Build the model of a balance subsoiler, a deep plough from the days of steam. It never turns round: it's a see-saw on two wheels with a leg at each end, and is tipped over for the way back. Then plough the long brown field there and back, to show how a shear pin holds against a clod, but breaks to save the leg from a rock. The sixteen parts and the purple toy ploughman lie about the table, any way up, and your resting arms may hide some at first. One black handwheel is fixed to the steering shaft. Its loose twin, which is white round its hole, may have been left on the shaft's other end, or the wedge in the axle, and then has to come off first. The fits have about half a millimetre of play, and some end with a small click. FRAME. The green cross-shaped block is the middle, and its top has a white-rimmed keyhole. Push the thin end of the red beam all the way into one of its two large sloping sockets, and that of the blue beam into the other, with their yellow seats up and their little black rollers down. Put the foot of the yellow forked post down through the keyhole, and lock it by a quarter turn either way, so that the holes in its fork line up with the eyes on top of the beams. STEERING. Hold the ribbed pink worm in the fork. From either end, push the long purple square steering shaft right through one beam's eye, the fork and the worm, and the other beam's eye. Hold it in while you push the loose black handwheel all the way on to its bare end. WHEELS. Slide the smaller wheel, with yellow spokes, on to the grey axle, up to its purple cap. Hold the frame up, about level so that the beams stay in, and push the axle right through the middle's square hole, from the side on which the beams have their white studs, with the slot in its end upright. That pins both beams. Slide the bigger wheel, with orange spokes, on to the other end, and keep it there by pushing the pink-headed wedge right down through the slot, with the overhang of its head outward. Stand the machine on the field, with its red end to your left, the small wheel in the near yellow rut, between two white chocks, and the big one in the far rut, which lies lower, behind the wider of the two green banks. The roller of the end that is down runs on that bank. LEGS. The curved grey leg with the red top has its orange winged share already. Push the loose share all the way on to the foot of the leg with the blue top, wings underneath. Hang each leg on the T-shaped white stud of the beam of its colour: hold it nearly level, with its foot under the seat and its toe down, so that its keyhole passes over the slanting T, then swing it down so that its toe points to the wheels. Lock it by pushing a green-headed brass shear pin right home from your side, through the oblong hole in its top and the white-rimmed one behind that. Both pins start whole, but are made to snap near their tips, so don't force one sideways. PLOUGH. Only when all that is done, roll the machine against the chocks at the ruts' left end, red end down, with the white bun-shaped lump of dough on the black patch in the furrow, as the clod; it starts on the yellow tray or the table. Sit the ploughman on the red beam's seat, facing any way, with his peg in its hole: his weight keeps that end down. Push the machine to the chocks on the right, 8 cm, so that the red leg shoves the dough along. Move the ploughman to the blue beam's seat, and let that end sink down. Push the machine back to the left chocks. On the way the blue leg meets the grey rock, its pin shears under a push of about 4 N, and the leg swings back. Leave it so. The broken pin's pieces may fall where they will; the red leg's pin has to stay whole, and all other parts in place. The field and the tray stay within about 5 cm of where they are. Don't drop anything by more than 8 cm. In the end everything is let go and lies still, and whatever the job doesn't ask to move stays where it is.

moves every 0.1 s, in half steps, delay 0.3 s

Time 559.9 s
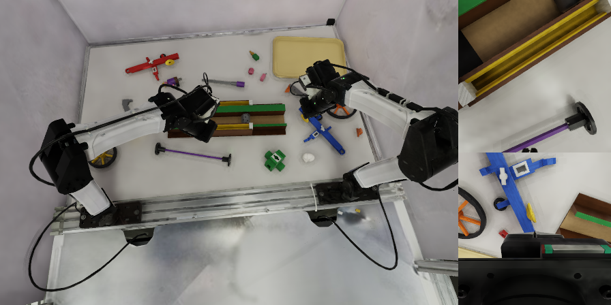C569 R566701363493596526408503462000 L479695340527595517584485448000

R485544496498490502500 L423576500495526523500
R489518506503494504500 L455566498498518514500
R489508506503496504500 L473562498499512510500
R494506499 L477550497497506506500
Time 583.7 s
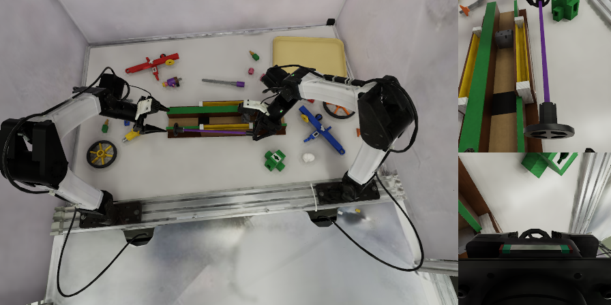C569 R519700340446574460495450414045 L447689348586550497492508401070

L496498497
L496498501
L499498504
L499498506
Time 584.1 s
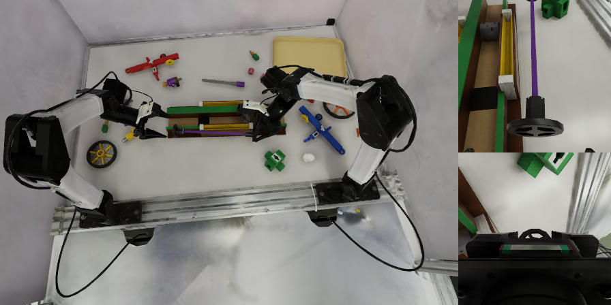C569 R519700340446574459495449414045 L446691345586550493491501400070

L501498506
L501498506
L501498506
L501498506
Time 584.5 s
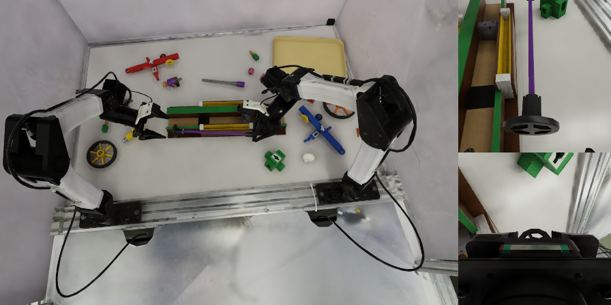C569 R519700340446574459495449414045 L446691345586550492491500400070

L501498506
L501498506
L501498506
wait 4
L504514499500496502500
L510526499501494506500
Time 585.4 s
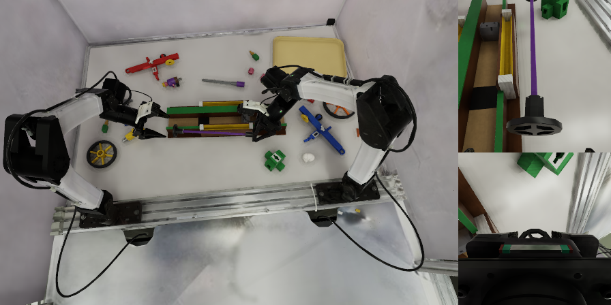C569 R519700340446574459495449414045 L446691345586550493491501400070

L522538497497494506500
L527544492495496507500
L527536492497498506500
L524534495499498506500
L520532495497496506500
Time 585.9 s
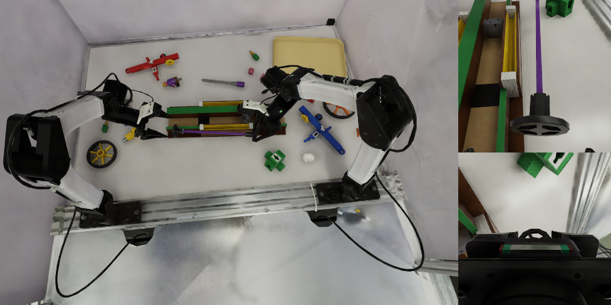C569 R519700340446574459495449414045 L447693346586550495494500400070

L515528494497498506500
L515528492497498506500
L513528492
L511526490
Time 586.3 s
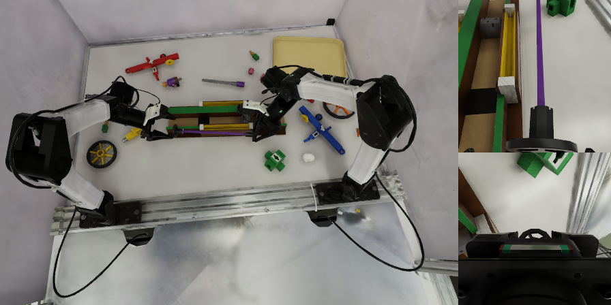C569 R519700340446574459495449414045 L452696346586551495494500400070

L509522489499500504500
L507518491
L506510487500500502500
L506502485502502498500
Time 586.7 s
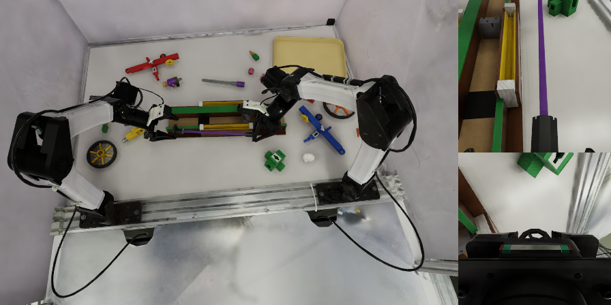C569 R519700340446574459495449414045 L453697347586551495494500400070

L506502485500502500492
L504502485500502500492
L504500487500502500484
L504500487500502500484
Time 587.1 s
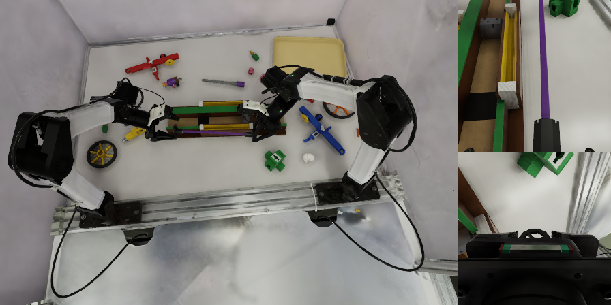C569 R519700340446574459495449414045 L454697347586551495495500400068

L504500487500502500484
R499498496 L504500487502502500484
R499498494 L504500487502500500484
R499498494 L503500490500500500484
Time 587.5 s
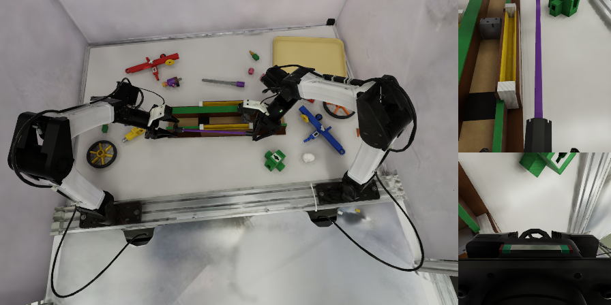C569 R519700341445574460495450414045 L454697347586551495495500400049

R497498496 L501496492502500500492
L502496498502502500492
L502496498502502500492
hold
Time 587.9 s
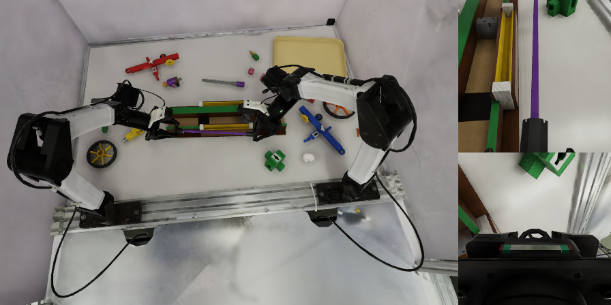C569 R519700340446574460495449414045 L454698345586550495495499400046

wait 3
R504504497499502496490 L496500503502500500490
R511508494497504494490 L491500505502500502490
R517512494497504490490 L487502510503498504490
R523516491496506488490 L483502512
R527518490494506487490 L480502517503496506490
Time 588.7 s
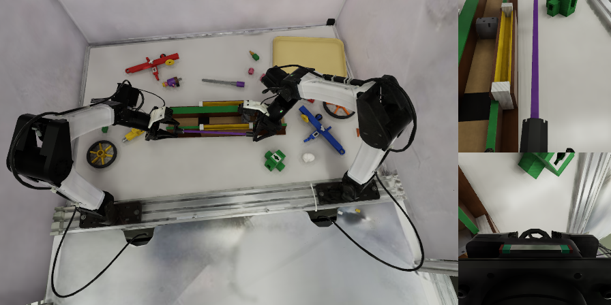C569 R519700340446574459495449414045 L454697345586551495495499400046

R531520490494506485490 L479502523505494505490
R537520491493506481490 L477502525505494507490
R541522490493506479490 L471504526505494507490
R535518493495506480490 L471502526505494505490
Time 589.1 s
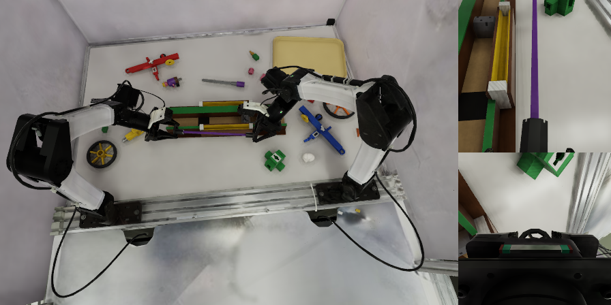C569 R519700340446573459495448414045 L454698344586551494494499400046

R529514494496504482490 L473500524504494503490
R527512494496504484490 L473500522504494501490
R529512494496504482490 L471502522504494501490
R530512496496504482490 L467502523504494501490
